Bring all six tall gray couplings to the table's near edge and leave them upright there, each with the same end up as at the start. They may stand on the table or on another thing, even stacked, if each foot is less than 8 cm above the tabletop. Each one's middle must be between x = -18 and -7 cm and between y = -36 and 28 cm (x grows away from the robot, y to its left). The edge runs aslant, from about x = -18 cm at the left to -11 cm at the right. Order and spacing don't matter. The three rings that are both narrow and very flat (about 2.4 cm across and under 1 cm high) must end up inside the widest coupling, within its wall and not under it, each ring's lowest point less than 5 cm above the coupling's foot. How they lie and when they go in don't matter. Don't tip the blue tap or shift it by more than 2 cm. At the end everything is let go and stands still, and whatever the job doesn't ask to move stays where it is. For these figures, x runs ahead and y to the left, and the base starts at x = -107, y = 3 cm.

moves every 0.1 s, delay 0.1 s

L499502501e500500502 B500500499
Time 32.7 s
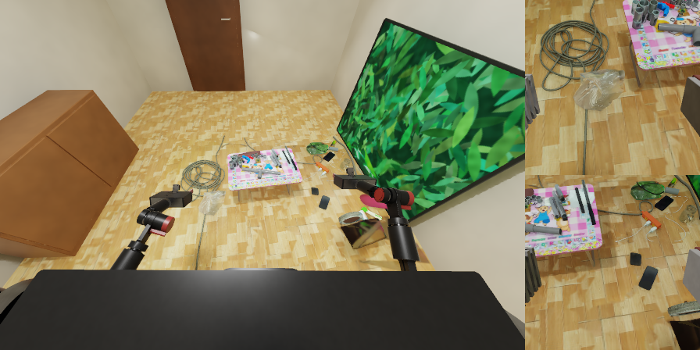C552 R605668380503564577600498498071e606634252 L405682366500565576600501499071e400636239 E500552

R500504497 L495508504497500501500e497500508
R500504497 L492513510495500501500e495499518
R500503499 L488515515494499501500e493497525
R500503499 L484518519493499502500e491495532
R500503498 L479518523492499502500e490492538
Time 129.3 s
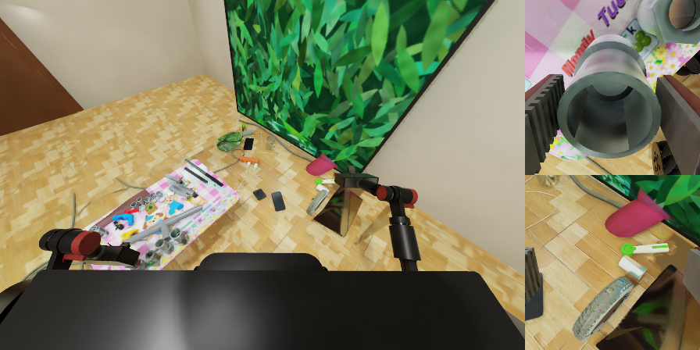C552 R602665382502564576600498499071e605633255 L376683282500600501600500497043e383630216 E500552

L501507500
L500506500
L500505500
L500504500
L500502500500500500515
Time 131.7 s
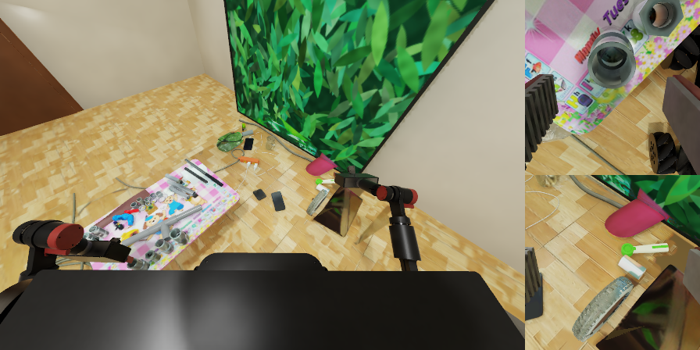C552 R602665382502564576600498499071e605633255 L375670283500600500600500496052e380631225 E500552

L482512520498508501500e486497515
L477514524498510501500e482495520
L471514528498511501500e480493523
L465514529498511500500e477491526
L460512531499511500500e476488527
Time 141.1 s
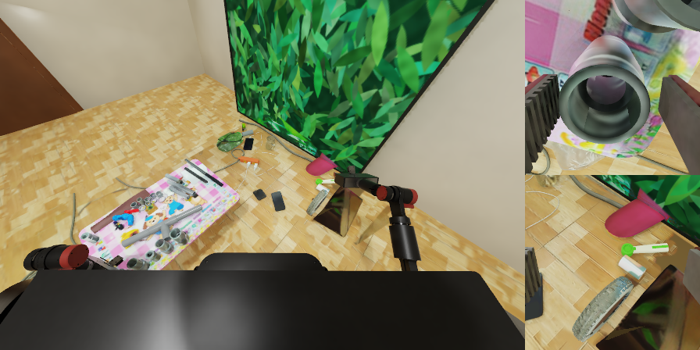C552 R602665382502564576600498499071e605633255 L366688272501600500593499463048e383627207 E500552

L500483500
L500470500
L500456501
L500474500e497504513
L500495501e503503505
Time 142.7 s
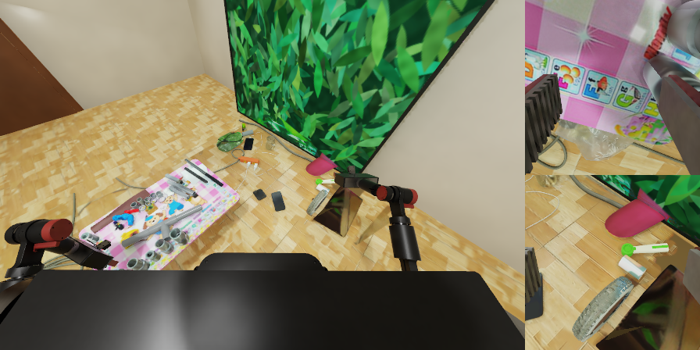C552 R602665382502564576600498499071e605633255 L352681287501600498593499463048e372626225 E500552

L460510533499497501500e478491535
L457506532500496501500e478489534
L456504530501496500500e478486533
L456500527501496500500e479484532
L457497523501495500500e481483529
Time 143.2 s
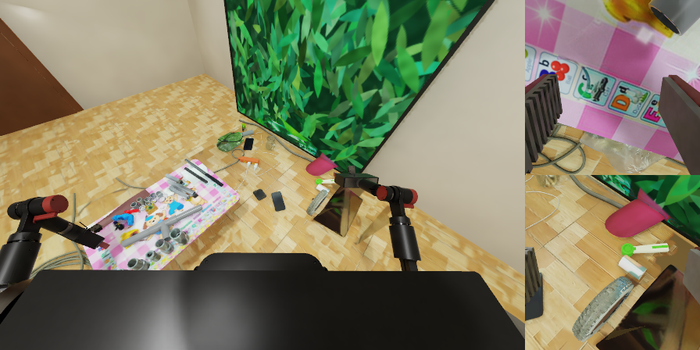C552 R602665382502564576600498499071e605633255 L329685303500600497595499469048e360620242 E500552

L459495519502494500500e483482526
L463493516502494500500e484483522
L468494511501495500500e487484518
L473494508501496501500e489486514
L481495504501496500500e493490509
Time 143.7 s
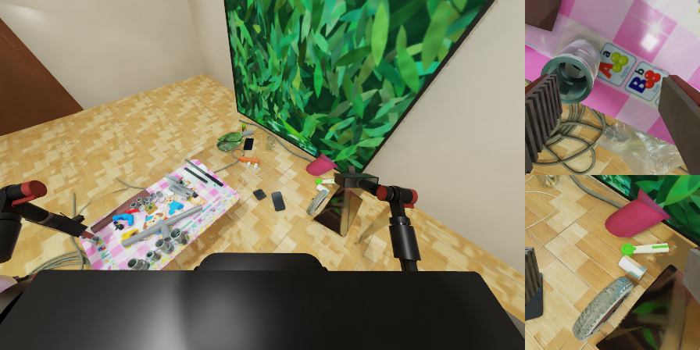C552 R602665382502564576600498499071e605633255 L310682310500600499598500479048e353612253 E500552

L489497503e496494505
L496499502e498498502
hold
hold
hold
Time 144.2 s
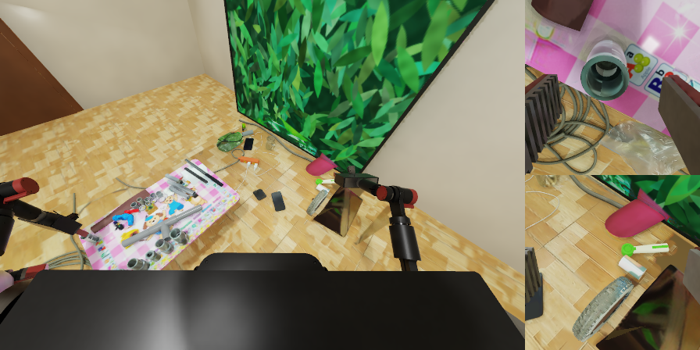C552 R602665382502564576600498499071e605633255 L308681310500600500598500480048e351610255 E500552

hold
L499506499
L498512498
L498514498
L498511499
L499511500
L500513500
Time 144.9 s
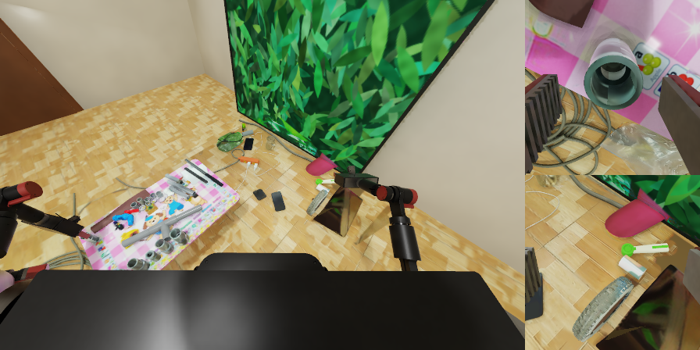C552 R602665382502564576600498499071e605633255 L306687310500600500598500480048e351610256 E500552

L500514500
L500514500
L500508500
L500505500
L500506500
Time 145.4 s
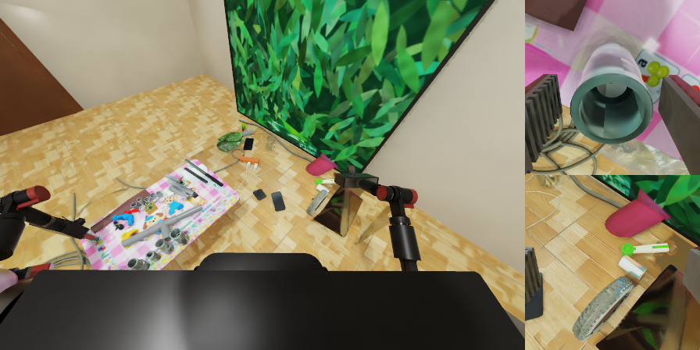C552 R602665382502564576600498499071e605633255 L306693310500600500598500480048e352611257 E500552

L500504500500500500471
L500502500500500500471
L500501500500500500480
L500500500500500500489
L500500500500500500489
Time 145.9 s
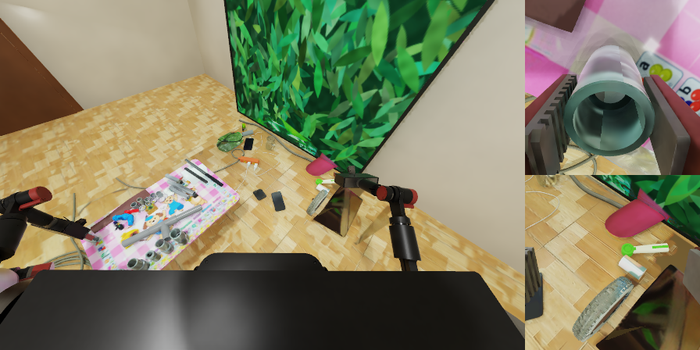C552 R602665382502564576600498499071e605633255 L306694310501600500598500480031e352611257 E500552

L500500500500500500489
L500494500
L500487500
L500475499
L499465499
L499462500
L500462500
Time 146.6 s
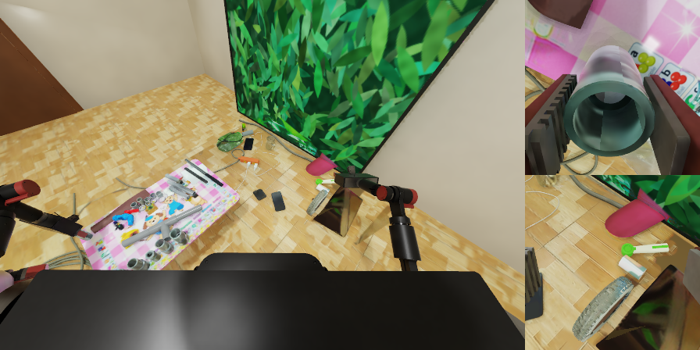C552 R602665382502564576600498499071e605633255 L307680310501600500598499480031e350609255 E500552

L500462500
L500462500
L499479500
L499496500
hold
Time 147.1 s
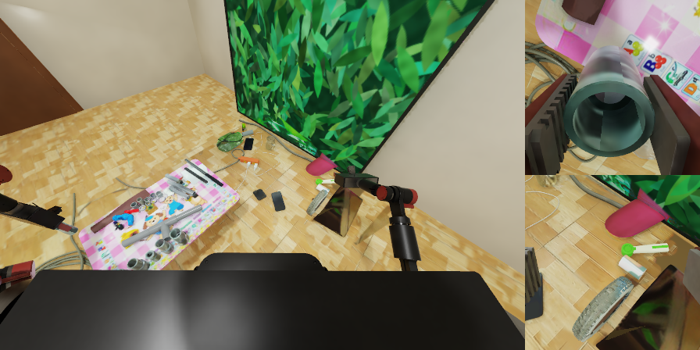C552 R602665382502564576600498499071e605633255 L306665310500600500598500480031e348607255 E500552

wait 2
L503502499e502503498
L510507497500501500490e505509493
L519513493499502500490e510515487
L528518487499503500490e515521481
L535522481499503500490e519525473
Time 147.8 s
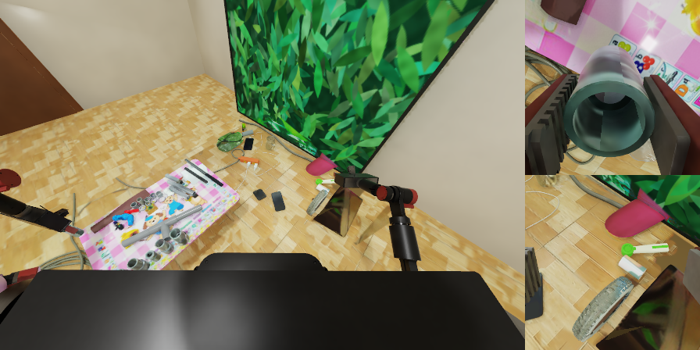C552 R602665382502564576600498499071e605633255 L314670307500600500597500477031e352612249 E500552

L540523474499503500490e523526467
L544520468e526525462
L546518461499501499490e528522456
L544513457e529517454
L542507456500499499490e530513452
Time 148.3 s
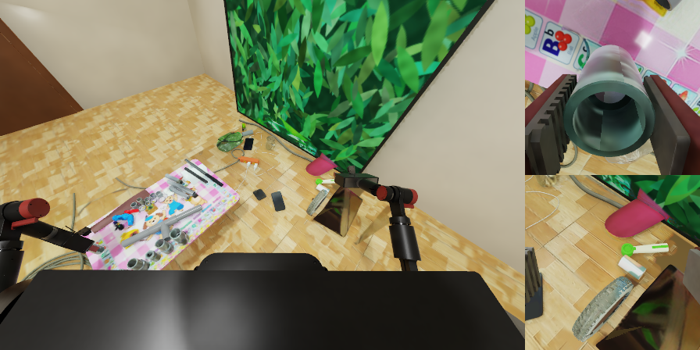C552 R602665382502564576600498499071e605633255 L338679290501600499597499474031e365623230 E500552

L538502455501498499490e530508453
L533497457501498500490e529504455
L528494460500497501490e525500461
L522493467499497501490e521497468
L516494475499497501490e515497477
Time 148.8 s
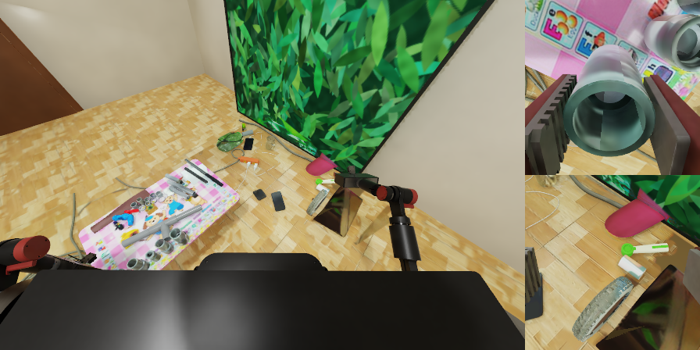C552 R602665382502564576600498499071e605633255 L354677269501600500598499479031e378625209 E500552

L509496485e510498485
L503499494e504499494
hold
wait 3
L500506500
L500512500
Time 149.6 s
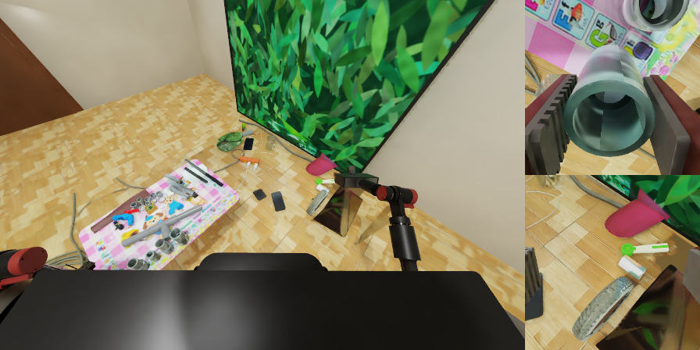C552 R602665382502564576600498499071e605633255 L357677265500600501598500481031e382625204 E500552

L500514500
L500514500
L500514500
L500514500
L501514500
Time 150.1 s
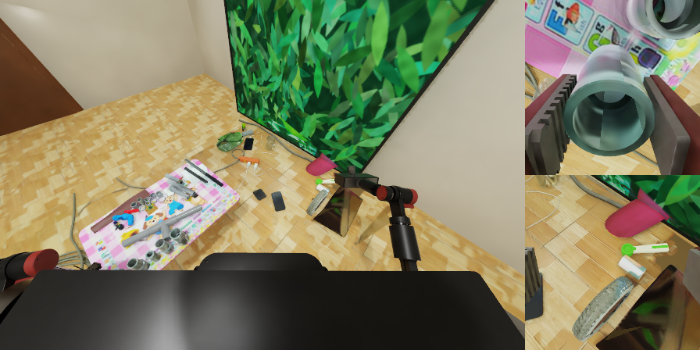C552 R602665382502564576600498499071e605633255 L357684266500600500598500481031e384625203 E500552

L501511499
L500511499
L500513500
L500514500
L500510500
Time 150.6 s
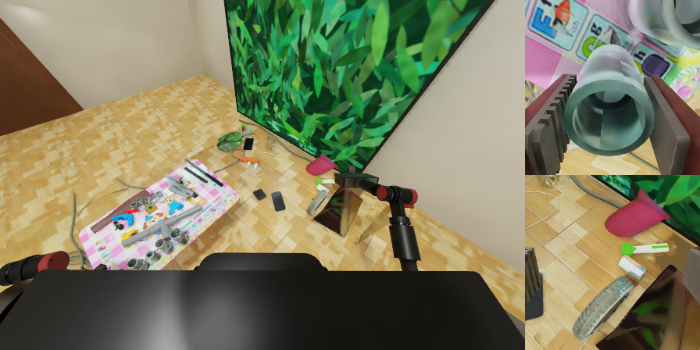C552 R602665382502564576600498499071e605633255 L357691265500600500598500481031e386625202 E500552

L500507500
L500505500
L500504500
L500502500500500500515
L500501500500500500515
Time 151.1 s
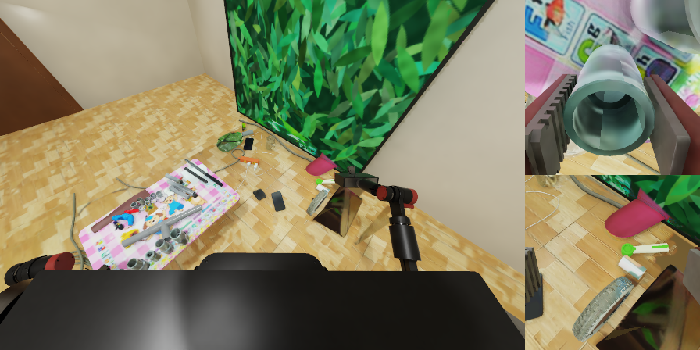C552 R602665382502564576600498499071e605633255 L357693265500600500598500481036e387625202 E500552

L500501500500500500509
hold
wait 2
L500493500
L499486500
L500484499
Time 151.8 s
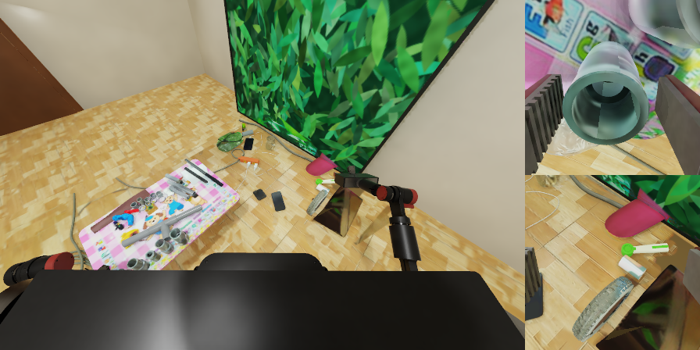C552 R602665382502564576600498499071e605633255 L357691265500600500598500481045e386625202 E500552

L500484500
L500475500500500500526
L500466499500500500526
L500480500500500500516e498502506
L500496500e503503504
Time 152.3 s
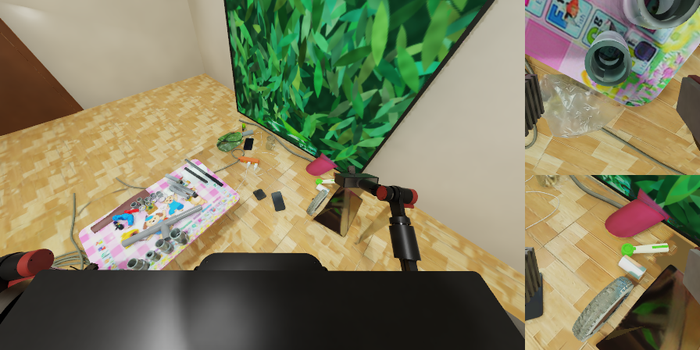C552 R602665382502564576600498499071e605633255 L356678265499600500598501481071e384625203 E500552

hold
hold
hold
L501501503e499501501
L503500510501498498500e497502507
L505498519502495497500e494505515
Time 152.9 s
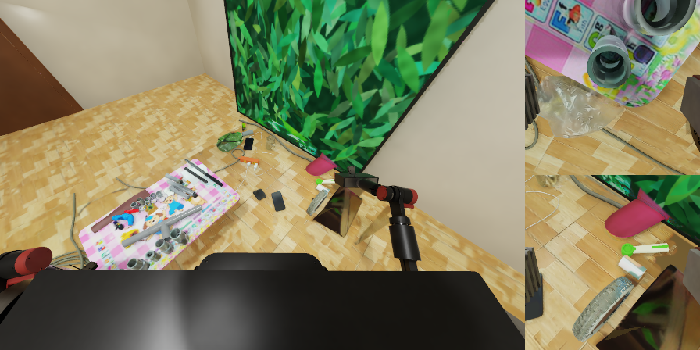C552 R602665382502564576600498499071e605633255 L358678267501600501598499482071e383626207 E500552

L507495527502493497500e491506523
L509493534501492496500e487506531
L510489541501491496500e484505537
L509484544502489496500e483503542
L508480546501488496500e483501545
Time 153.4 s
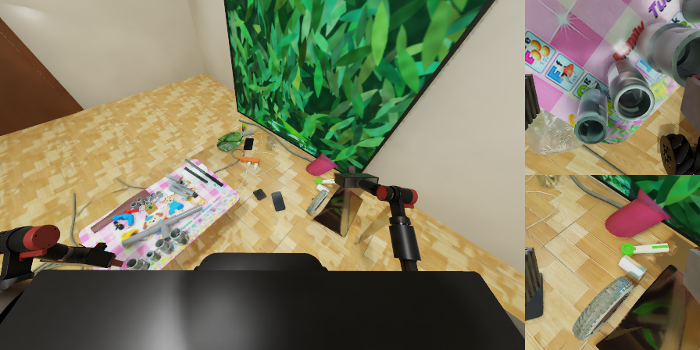C552 R602665382502564576600498499071e605633255 L362674285508600504600492500071e376628223 E500552

L506476546500488497500e481497549
L504471545500487498500e480492550
L501468541499486499500e480488549
L498464539498486501500e480484549
L495462535498485502500e481480546
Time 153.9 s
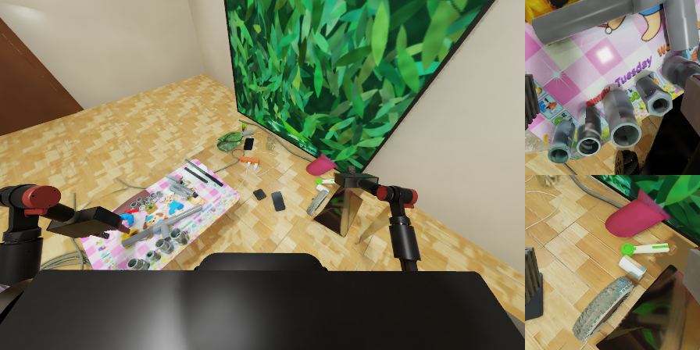C552 R602665382502564576600498499071e605633255 L364658307510599503596489527071e366623247 E500552

L493462529498485503500e482478540
L492461525499485503500e484476537
L490462520499486503500e485476532
L490466515499487504500e487476527
L490470512499488504500e489478522
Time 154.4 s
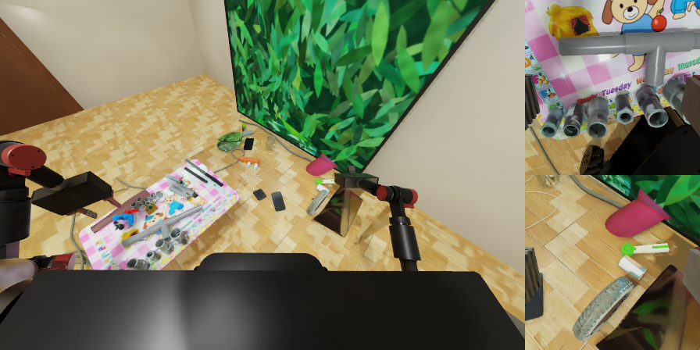C552 R602665382502564576600498499071e605633255 L360639319504600502585496553071e358612266 E500552

L491475509499490503500e491481517
L494481506500493502500e493486512
L497489503500496501500e497493506
L498497501e499498502
hold
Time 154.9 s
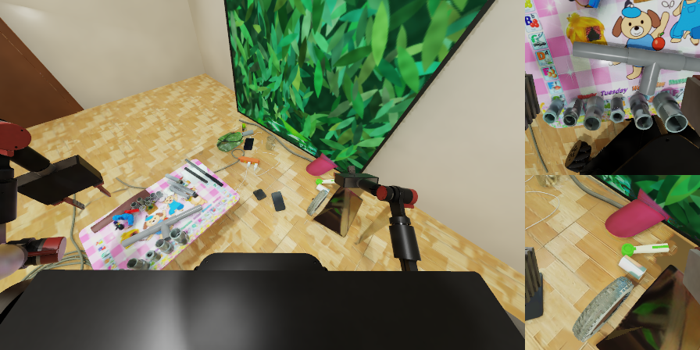C552 R602665382502564576600498499071e605633255 L357630322500600501578499563071e354605272 E500552

hold
hold
hold
hold
hold
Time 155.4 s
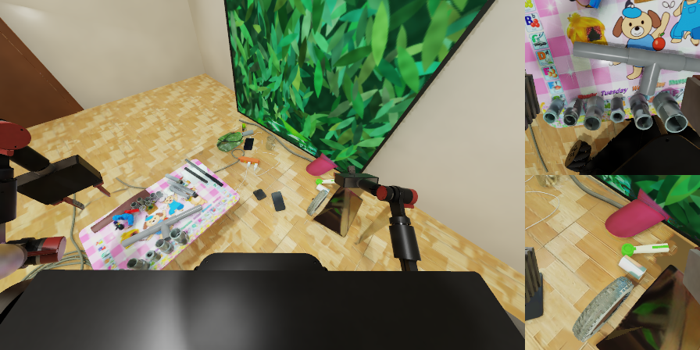C552 R602665382502564576600498499071e605633255 L357630322500600501578499563071e354605273 E500552

hold
hold
hold
hold
hold
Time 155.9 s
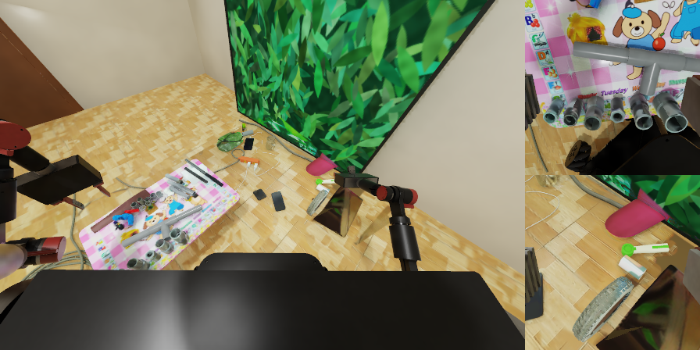C552 R602665382502564576600498499071e605633255 L357630322500600501578500563071e354605273 E500552

hold
hold
hold
hold
hold
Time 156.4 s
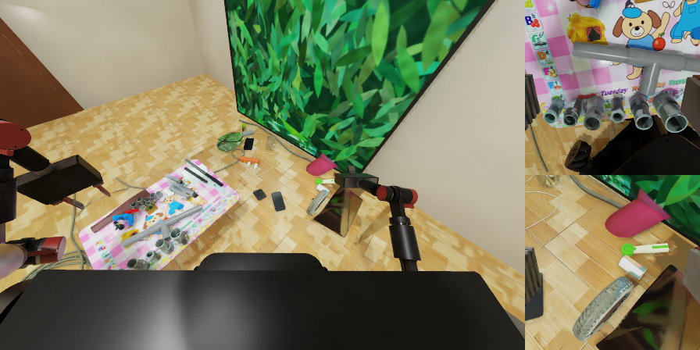C552 R602665382502564576600498499071e605633255 L357630322500600501578500563071e354605273 E500552

done
